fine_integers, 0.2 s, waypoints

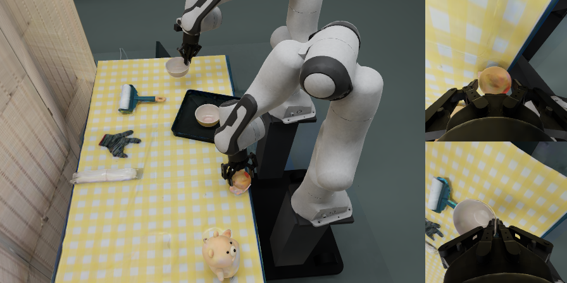R 433 -474 144, 19 12 -97, -83 -51 -22, 5. L 249 140 39, -14 39 -91, -93 -36 -1, 85. Camera 417 801 1142, -5 -61 -79, -100 8 0
43252,-47437,14399,-25648,14376,-1645,521,24931,14004,3876,-23441,16117,5025,8483

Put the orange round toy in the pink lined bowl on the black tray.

43323,-47382,14425,-25615,14336,-1653,9,25059,13858,2950,-23764,16086,4948,8498
